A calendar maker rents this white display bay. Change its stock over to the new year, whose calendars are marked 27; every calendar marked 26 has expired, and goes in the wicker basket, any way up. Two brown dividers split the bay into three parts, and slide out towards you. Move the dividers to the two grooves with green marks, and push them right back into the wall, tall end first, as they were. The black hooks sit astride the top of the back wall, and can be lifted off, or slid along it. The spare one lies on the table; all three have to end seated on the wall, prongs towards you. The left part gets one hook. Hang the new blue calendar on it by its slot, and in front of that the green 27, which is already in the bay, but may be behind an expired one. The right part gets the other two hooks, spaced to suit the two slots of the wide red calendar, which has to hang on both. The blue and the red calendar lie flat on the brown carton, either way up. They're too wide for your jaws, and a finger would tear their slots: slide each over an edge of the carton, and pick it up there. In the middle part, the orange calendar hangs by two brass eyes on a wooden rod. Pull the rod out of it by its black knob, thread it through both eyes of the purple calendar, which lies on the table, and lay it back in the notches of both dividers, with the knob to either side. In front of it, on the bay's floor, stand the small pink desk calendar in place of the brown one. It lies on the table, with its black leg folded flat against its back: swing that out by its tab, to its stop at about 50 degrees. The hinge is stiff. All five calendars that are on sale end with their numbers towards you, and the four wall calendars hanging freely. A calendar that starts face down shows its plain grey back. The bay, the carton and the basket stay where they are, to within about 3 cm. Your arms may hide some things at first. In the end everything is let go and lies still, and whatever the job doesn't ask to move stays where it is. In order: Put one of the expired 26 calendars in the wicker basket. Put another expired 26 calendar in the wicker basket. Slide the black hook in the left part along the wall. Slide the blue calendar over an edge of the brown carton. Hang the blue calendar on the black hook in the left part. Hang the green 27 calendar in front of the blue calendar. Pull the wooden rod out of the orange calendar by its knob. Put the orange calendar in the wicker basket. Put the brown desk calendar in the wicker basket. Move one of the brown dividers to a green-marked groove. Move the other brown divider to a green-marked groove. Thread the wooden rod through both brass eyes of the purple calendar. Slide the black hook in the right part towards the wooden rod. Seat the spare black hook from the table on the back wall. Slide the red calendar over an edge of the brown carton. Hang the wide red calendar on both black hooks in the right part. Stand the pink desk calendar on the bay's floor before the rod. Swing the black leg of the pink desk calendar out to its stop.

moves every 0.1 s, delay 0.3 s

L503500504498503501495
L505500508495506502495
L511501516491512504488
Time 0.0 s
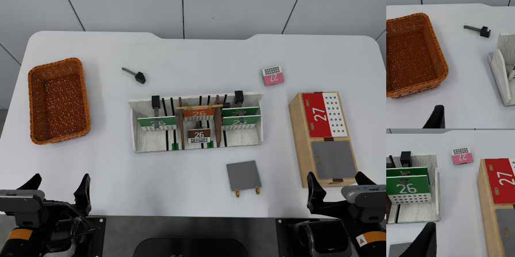C568 R578648282500548588600501499100 L430649283503549587600498498100

L516499522489517505490
L520497525489520505486
L521498526490521506490
L522500526490520506486
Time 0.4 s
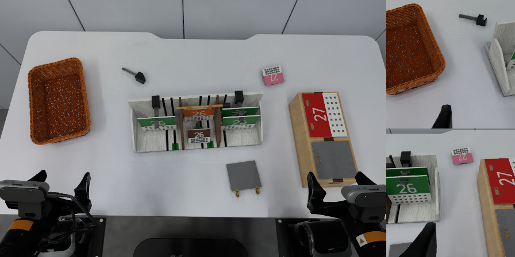C568 R578648282500548588600501499100 L432651287509559581599502488086

L522501526490520506490
L523502526490520507486
L524503526491521507490
L526505527491521507486
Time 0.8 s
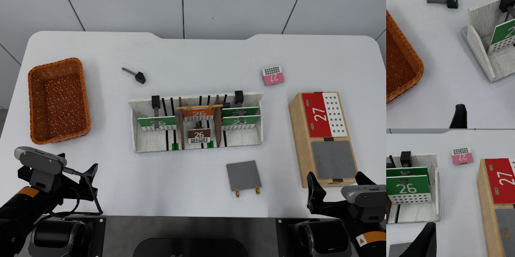C568 R578648282500548588600501499100 L438652295521571567593507464067

L527507527492521507490
L528508527492521507486
L529509528493521507490
L530510529493522507486
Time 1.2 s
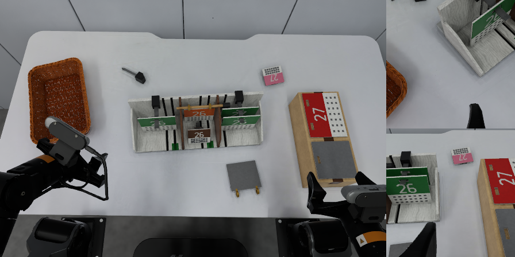C568 R578648282500548588600501499100 L445655302527581552581510442049

L531512529494522507490
L532514529494522507486
L533516529494522507490
L524510521497515504495
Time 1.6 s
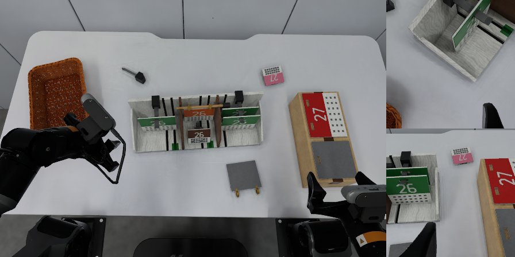C568 R578648282500548588600501499100 L454659311529589536563510423030

L523512520497515504500
L526514522496516504500
L523513518496515503500
L524515518496515503500
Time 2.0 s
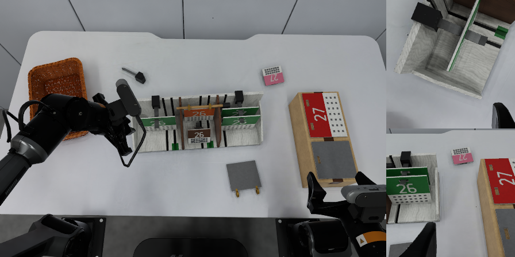C568 R578648282500548588600501499100 L462664320528593525546510412020

L526517520495517503500
L525517518496516503500
L523517516496514502500
L521516513497512502500
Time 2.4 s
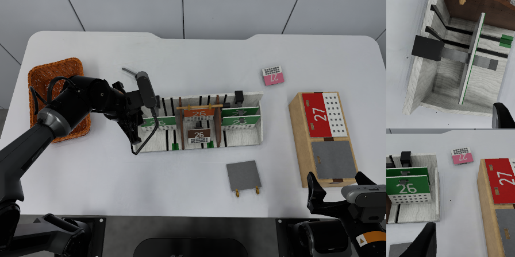C568 R578648282500548588600501499100 L470669328528594518529510405020

L519514511497510501500
L517512509497509501500
L514510506497508501500
L511507503497505500500
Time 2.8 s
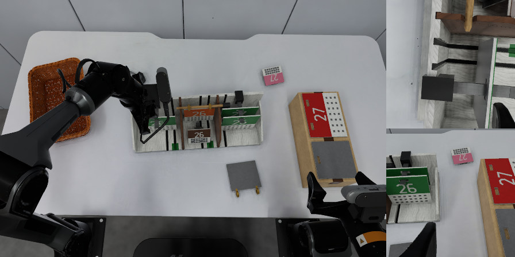C568 R578648282500548588600501499100 L476675334527596512515508401020

L508507500498503500500
L507508498
L507509498
L507510498
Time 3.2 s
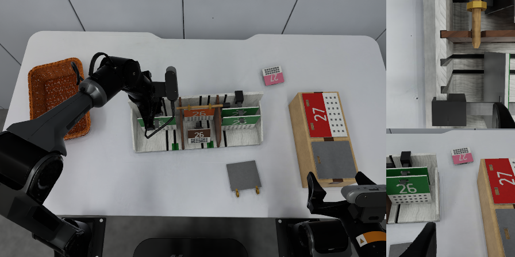C568 R578648282500548588600501499100 L479678337526596509509507401020

L507511499498501499500
L507510500
L506507499
L505504499
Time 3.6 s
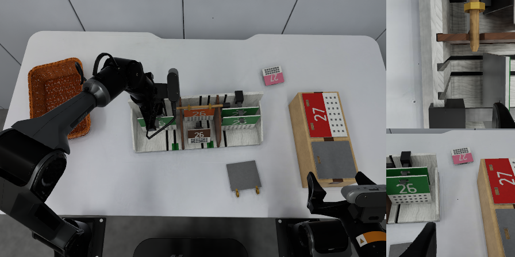C568 R578648282500548588600501499100 L479680336526596508507506400020

L505503499
L505503499
L505503499
L504502499
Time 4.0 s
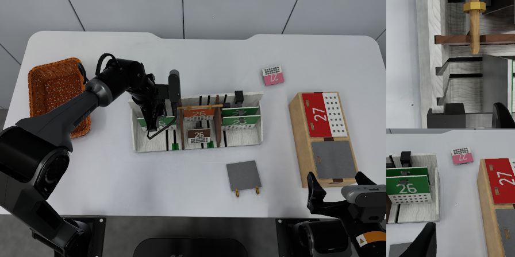C568 R578648282500548588600501499100 L480681336526596507507506400020

L503501499
hold
hold
hold
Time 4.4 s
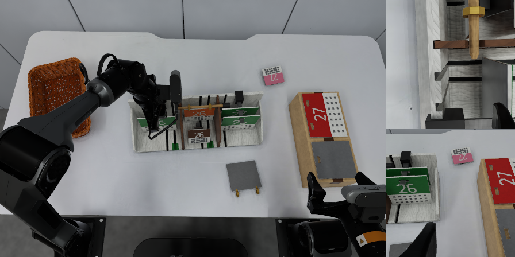C568 R578648282500548588600501499100 L481682336526596507507505400020

hold
L501505500
L502510500500501500500
L503516499
L503518498498501500500
L502516497
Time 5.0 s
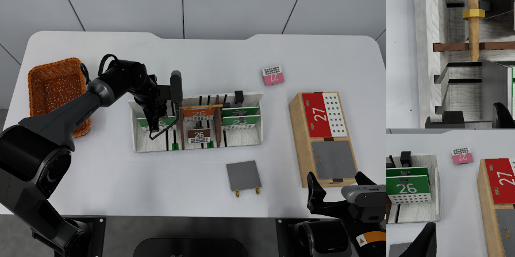C568 R578648282500548588600501499100 L482683337527596507507505400020

L502514498
L501512498
L501511498
L501511498
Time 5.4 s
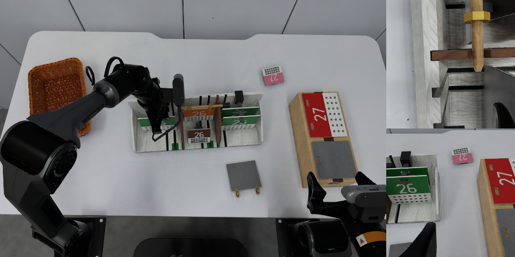C568 R578648282500548588600501499100 L483688337527596506506504400020

L500508498
L500508497
L500508497
L500507498
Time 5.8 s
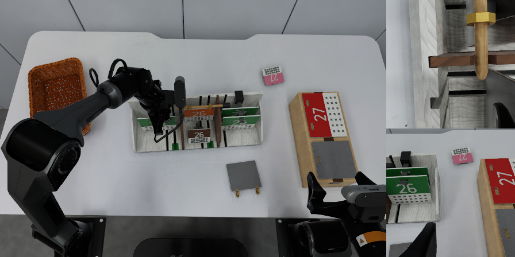C568 R578648282500548588600501499100 L484690337527596506506504400020

L499505498
L499503497
L499502497
L499502497
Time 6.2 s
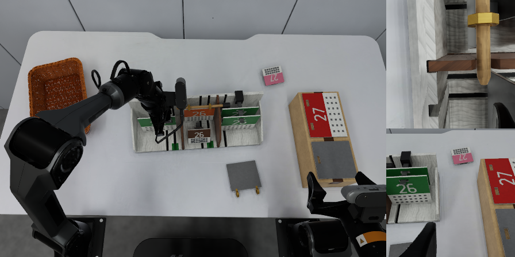C568 R578648282500548588600501499100 L484692337527596506506504400020

L499502498500500501480
L499501499500500501480
L499500500500500500494
hold
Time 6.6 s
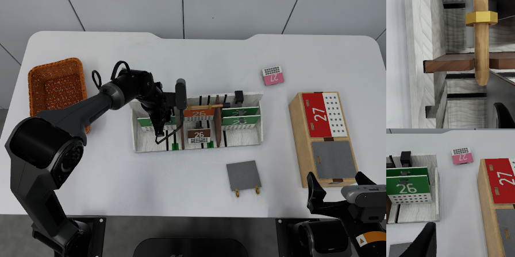C568 R578648282500548588600501499100 L484693336527596505506504400006

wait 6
L500499496
L500498491
L500498485
L502497480501500499496
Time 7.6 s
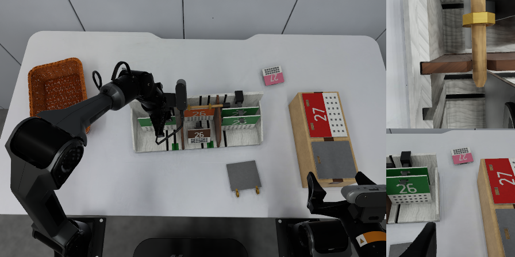C568 R578648282500548588600501499100 L484693336527596505506504400004

L504497477
L505496477501500498496
L505493475
L505490472
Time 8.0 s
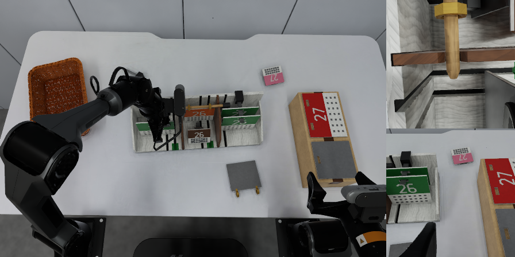C568 R578648282500548588600501499100 L483693330527596505505504400004

L504481470502499498496
L502473470504499497496
L486467478511499498496
L471465486517498499496
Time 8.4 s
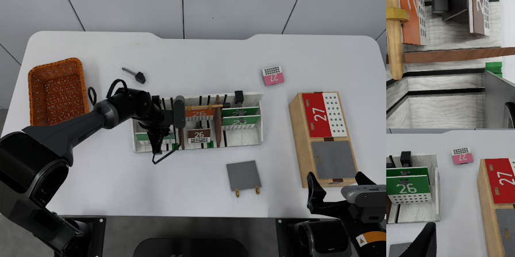C568 R578648282500548588600501499100 L483690321528596505505504400004

L461472497519497501496
L458480503519496502496
L457486506518495503496
L457490509517495504496
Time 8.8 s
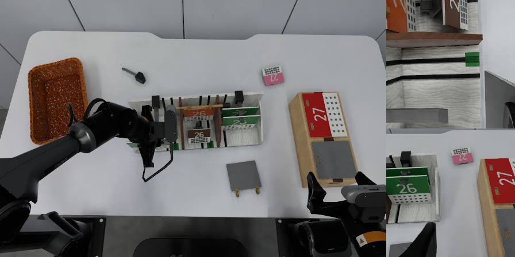C568 R578648282500548588600501499100 L476680314529594519506518402004

L457492511517494504496
L457494512517494504496
L457495514517494505496
L457495515517494506496
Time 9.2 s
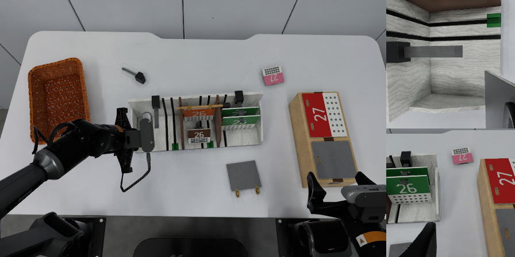C568 R578648282500548588600502499100 L461677315524590537509536407004

L460495516516494506496
L460495517516494507496
L459496519516494507496
L459495519516494507496
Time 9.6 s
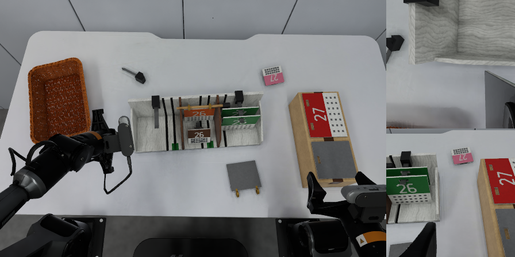C568 R578648282500548588600501499100 L447677318515584553513551415004

L460495521515495507496
L461495523515496507496
L461496524514497508496
L473498518510499506496
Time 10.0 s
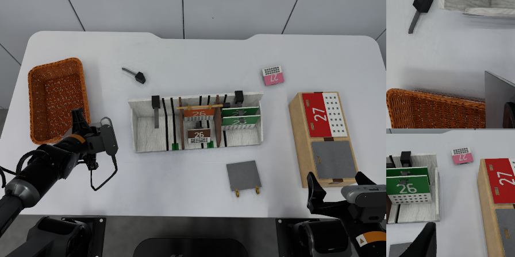C568 R578648282500548588600502499100 L433677323504575566516564425004

L475501518508500504496
L471504521508500503496
L467506524509500501496
L479504518507501500496
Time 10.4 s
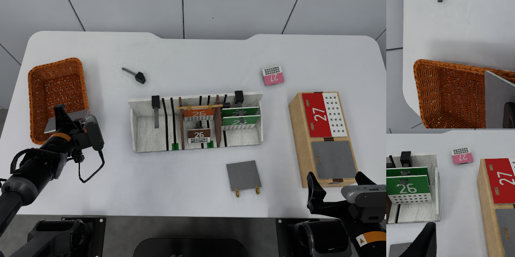C568 R578648282500548588600502499100 L422677329496567574513574434004

L481507518506503498496
L478513521506504497496
L475514524507505496496
L481517525508507496496
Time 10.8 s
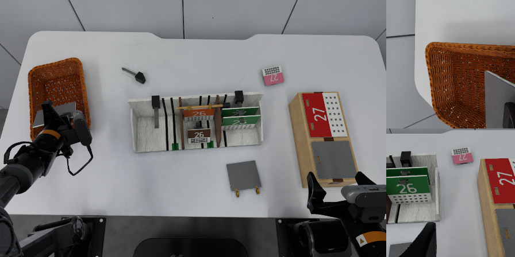C568 R578648282500548588600502499100 L412681335495562578513578439004

L487519523508508496496
L492518519507508497496
L495515515505506498496
L497513511504504500496
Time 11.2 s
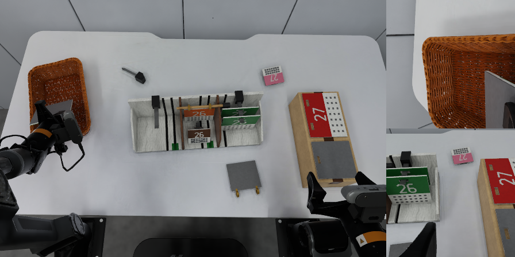C568 R578648282500548588600502499100 L405689340502559581515580442004

L498511508503503500496
L498509507503501500496
L496506508503500500496
L496502507503499500496
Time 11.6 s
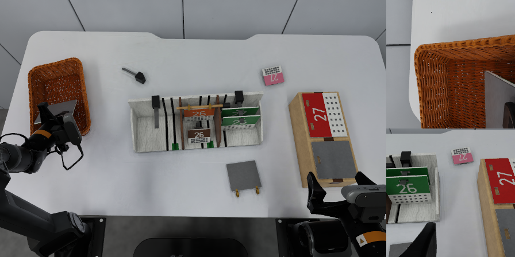C568 R578648282500548588600502499100 L405696342508557582513581442004

L496501507503500500496
L496502507503500500496
L496504506
L496504506503499500496
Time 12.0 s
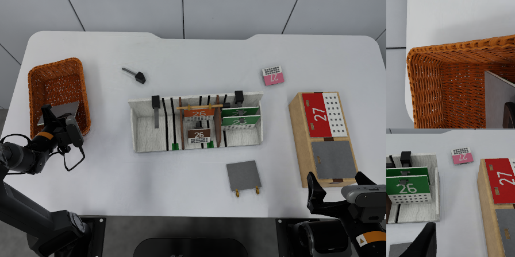C568 R578648282500548588600502499100 L405699343509557582513581443004

L496501506503499500496
L496499506503499500496
L497497506
L497497506
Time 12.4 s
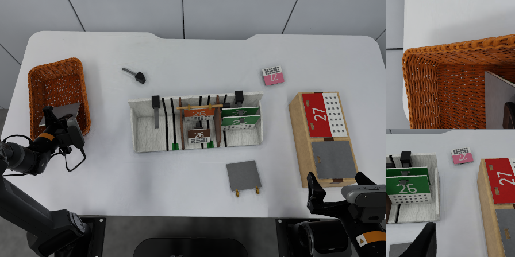C568 R578648282500548588600502499100 L405701343509556582513581443004

L497497506
L497497506
L498497505
L498498503
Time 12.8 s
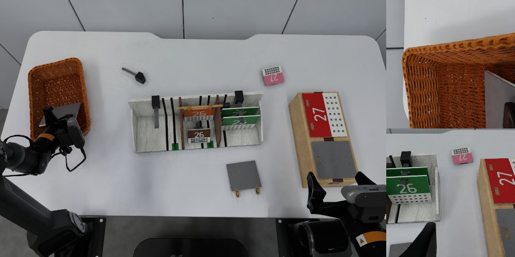C568 R578648282500548588600502499100 L405701343509556582513581443004

hold
hold
hold
L500500500500500500531
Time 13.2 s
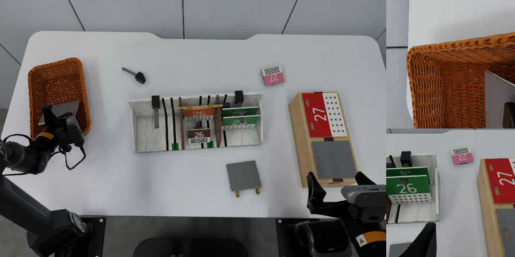C568 R578648282500548588600502499100 L404701344509555583513582445004

L500500500500500500531
L500500500500500500521
hold
hold
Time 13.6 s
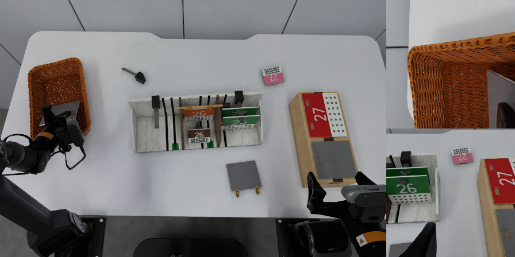C568 R578648282500548588600502499100 L404701344509554583513582445031

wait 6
L500501500496499500500
L499501499492498499500
L499502497485496499500
L500502495480495499500
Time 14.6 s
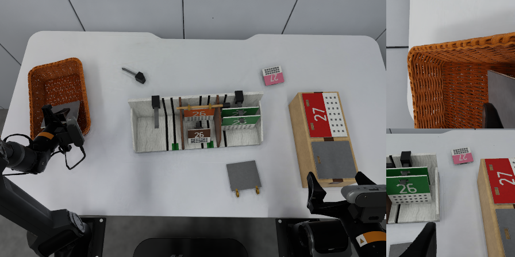C568 R578648282500548588600502499100 L404701344508555583513582445034

L501501492477493501500
L500499489476492503500
L500496488478490506500
L499494488480488510500
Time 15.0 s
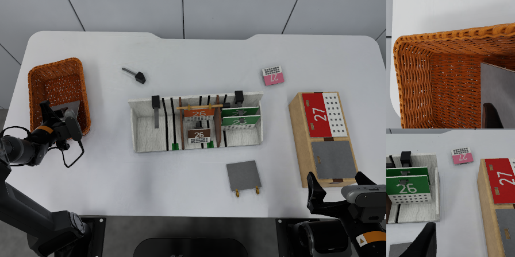C568 R578648282500548588600502499100 L403701344504568573518571432034

L507484487486489512500
L514475485491490512500
L526476489495493507500
L533480494497494502500
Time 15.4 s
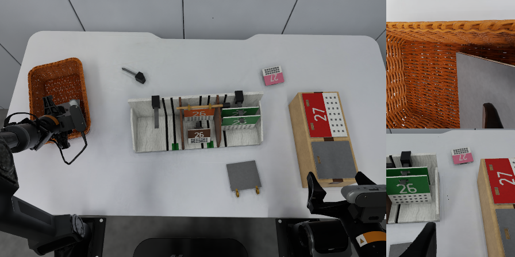C568 R578648282500548588600502499100 L404699341491582556521557421034

L536484498498496500500
L538486499497497497495
L540488498497498496495
L541490498496499496500
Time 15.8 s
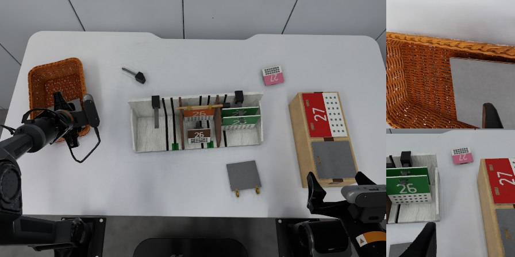C568 R578648282500548588600502499100 L415692340484584553522555419034

L530492497497500497500
L530493496496500497500
L534493496495501496500
L541492496495502495500
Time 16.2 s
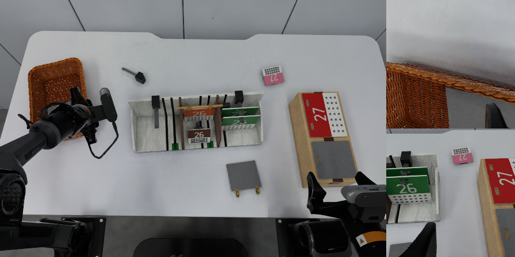C568 R578648282500548588600502499100 L428689341488586550527551418030

L531495495495502496500
L531497493494502496495
L535498492493503496495
L541497492493503495500
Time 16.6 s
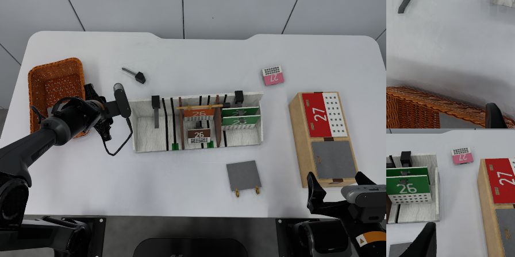C568 R578648282500548588600502499100 L439686341495588548529547417030

L531498492494503497500
L531498492493503497500
L535497492493504496500
L542496491492505495500
